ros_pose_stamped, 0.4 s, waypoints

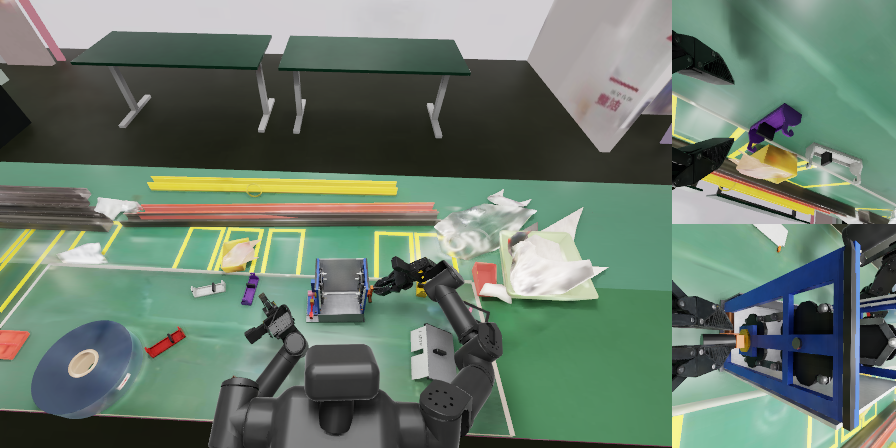R 538 -151 150, -4 71 -71, 100 6 0, 18. L 487 313 85, 65 44 -62, 41 48 77, 67. Camera -105 0 1324, 64 2 -77, 4 -100 1
right_pose: {position: {x: 0.5382, y: -0.1514, z: 0.1502}, orientation: {x: -0.632, y: -0.673, z: -0.265, w: 0.278}}
right_gripper: {position: 0.0180}
left_pose: {position: {x: 0.4867, y: 0.3131, z: 0.0850}, orientation: {x: 0.354, y: 0.828, z: 0.368, w: 0.234}}
left_gripper: {position: 0.0668}

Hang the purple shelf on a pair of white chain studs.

right_pose: {position: {x: 0.5380, y: -0.1513, z: 0.1504}, orientation: {x: -0.632, y: -0.673, z: -0.265, w: 0.278}}
right_gripper: {position: 0.0095}
left_pose: {position: {x: 0.4934, y: 0.3756, z: 0.0781}, orientation: {x: 0.217, y: 0.927, z: 0.208, w: 0.222}}
left_gripper: {position: 0.0683}
